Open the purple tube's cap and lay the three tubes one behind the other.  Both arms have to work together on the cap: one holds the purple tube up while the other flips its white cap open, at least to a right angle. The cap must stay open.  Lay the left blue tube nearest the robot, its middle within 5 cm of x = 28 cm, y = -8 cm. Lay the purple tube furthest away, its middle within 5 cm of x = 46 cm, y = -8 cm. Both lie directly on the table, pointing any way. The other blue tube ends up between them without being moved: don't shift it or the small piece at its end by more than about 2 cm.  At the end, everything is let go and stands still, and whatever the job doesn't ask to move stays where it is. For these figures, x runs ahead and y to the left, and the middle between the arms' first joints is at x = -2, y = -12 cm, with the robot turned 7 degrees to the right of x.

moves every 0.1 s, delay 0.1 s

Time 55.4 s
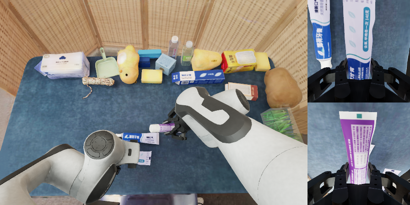C568 R511682296439579496512504401034e553551214 L469694266497600500499500400039e437545197

R468497525496504516490 L530541497499495497490
R474500520496504513490 L523537500499497497490
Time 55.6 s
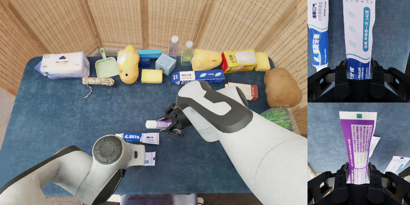C568 R506680299432573496509503401034e553552217 L472697264498600501502501400039e439546202

R473499521496504514490 L518533501498499498490
R470498523496504515490 L516528503
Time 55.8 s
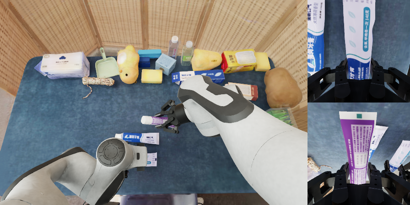C568 R502678301427568497507503400034e552553219 L473702263498600500503500400039e442546207

R476501519496503512490 L514520506
R478502518496503511490 L513518507
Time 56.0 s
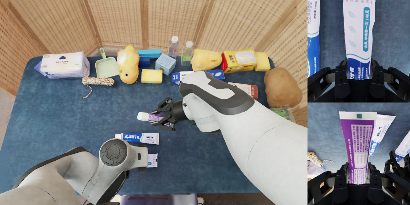C568 R498676304422563497506503400034e552554221 L474704263498600499503499400039e443547210

R479503517496503510490 L511518507
R484505512497502507490 L510516507501500498524
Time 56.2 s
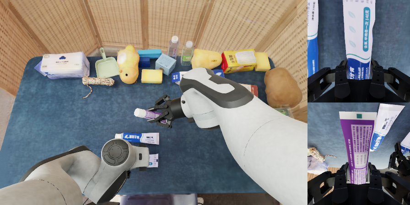C568 R495675306419558498504502400034e552555223 L474705263498600499503499400039e444547213

R491508508497501504490 L509514506500499498524
R496510504 L508511506500499498524
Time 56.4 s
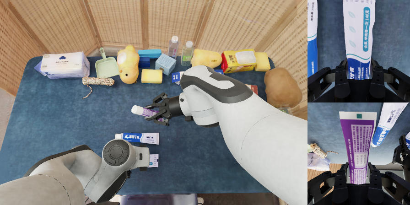C568 R493674308416555498503501400034e552556225 L475706263498600500503500400043e445548215

R499511502 L508509505500500499517
R500511501 L508508505500500499508
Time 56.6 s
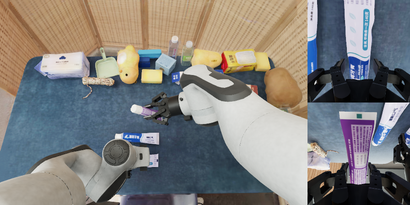C568 R492674309416554498503501400034e552556226 L475707263498600500503500400063e445548216

R500511500 L508509505
R499510500 L508509504
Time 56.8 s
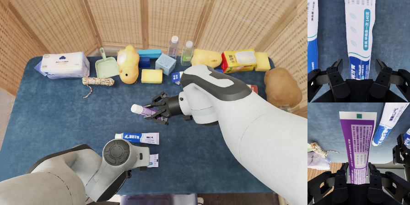C568 R492674309416554498503501400034e552556226 L475707264498600500504500400063e445548216

R499510500 L508509504
R499509500 L508509503
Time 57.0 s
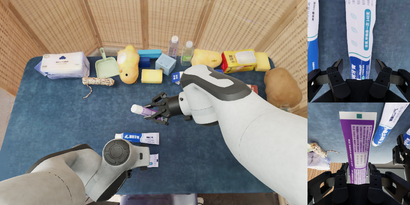C568 R492674308416554498503501400034e552557227 L475706264498600500504500400063e445548216

R500508500 L508509503
R500507500 L508509503
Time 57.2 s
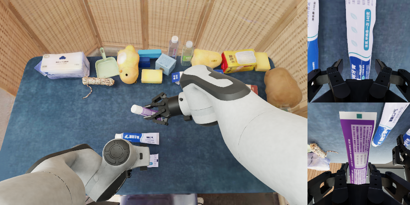C568 R492675308416554498503500400034e552557227 L475706264498600500504500400063e445548216

R500506500 L508509503
R500505501 L508494503500500494500
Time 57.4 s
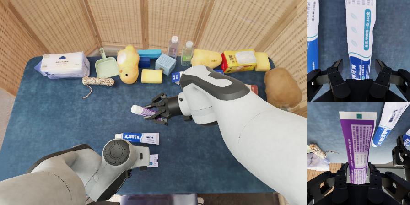C568 R492675308416554498503500400034e552557227 L475707264498600500504500400063e445548216

R500504501 L508479503500500489500
R500504501 L506473501500501489500e492492460
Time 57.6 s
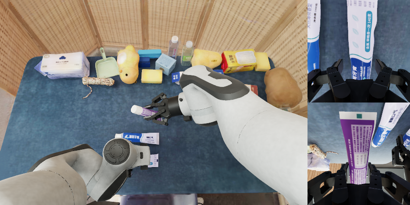C568 R492676308416554497503500400034e552557227 L476706264500600500505500400063e445548216

R500503500 L501461506501502485500e481489446
R500503500 L497452509501503482500
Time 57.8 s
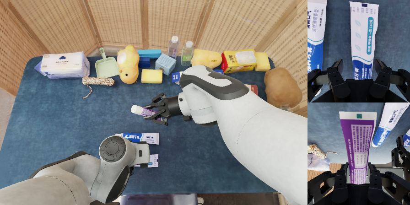C568 R492676308416553497503500400034e552557228 L477704266505600499506499400063e445548213

R500502500 L497452508501503482500
R500502501 L497456514501503480485
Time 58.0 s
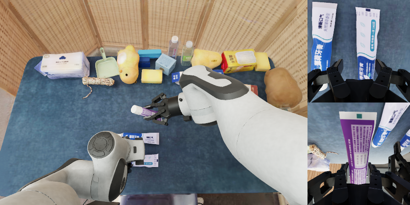C568 R492676308416553497503500400034e552557228 L476697269515599500506499400063e441546205

L497461520501503477485
L499471518501503480488
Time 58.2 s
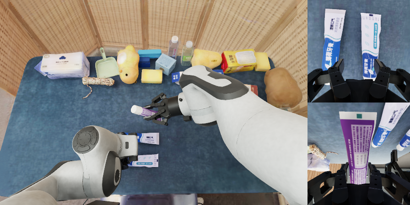C568 R492676308416553497503500400034e552557228 L474691272524597501506500400050e437545200

R501502500 L500475524501503479486
R501502500 L502476528500503478489
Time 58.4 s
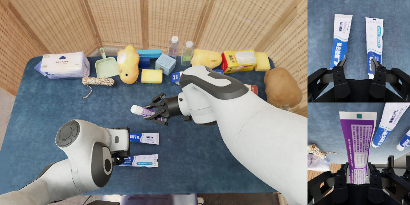C568 R492676309416553497503500400034e552557228 L472688275530595502506500400046e435545198

L504479526500503480493
L502478531501502479489
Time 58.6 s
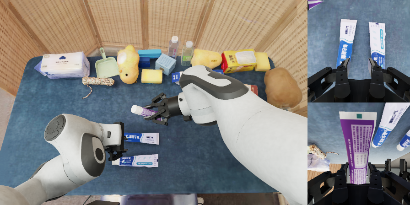C568 R492676309416553497503500400034e552557228 L471685279539592501505499400036e433545199

L501478535501502478489
L500482532501502481492
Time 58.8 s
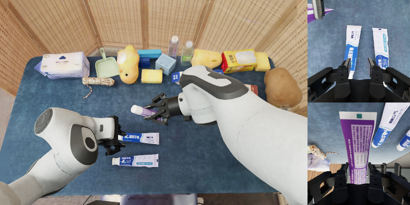C568 R492676309416553497503500400034e552557228 L471681283547588502505499400029e431545200

L498482536501502480489
L498481538501502479489
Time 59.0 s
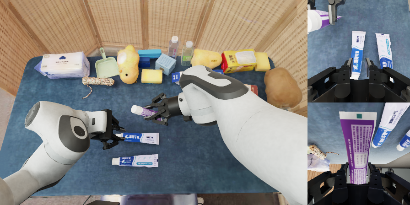C568 R492676309416553497503499400034e552557228 L469677289556583502505499400022e430545202

L500484535501502480493
L500485535502502481490
